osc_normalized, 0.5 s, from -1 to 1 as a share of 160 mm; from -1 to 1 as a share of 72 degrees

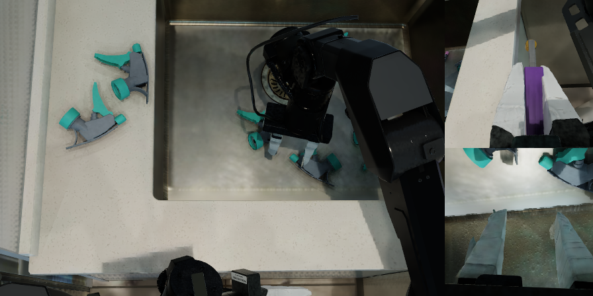R 361 -234 87, -27 10 -96, -38 -93 1, 46. L 124 -156 291, -2 -93 -38, -96 11 -24, 16. Camera 149 -25 1063, 24 -10 -97, -19 -98 5

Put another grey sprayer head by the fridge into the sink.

[0.211, 0.505, 0.292, 0.028, -0.224, 0.567, 0.08, 0.000, 0.000, 0.000, 0.000, 0.000, 0.000, 1.00]
